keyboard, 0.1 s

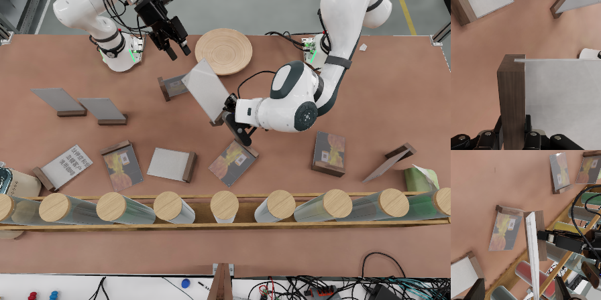R -140 615 547, 49 73 -47, 67 -66 -33, 75. L 10 757 433, -51 73 46, -54 -69 49, 24. Camera 1046, 0 94 35, 100 0 0

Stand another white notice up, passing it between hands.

R> d2 L> a2 s2 x24
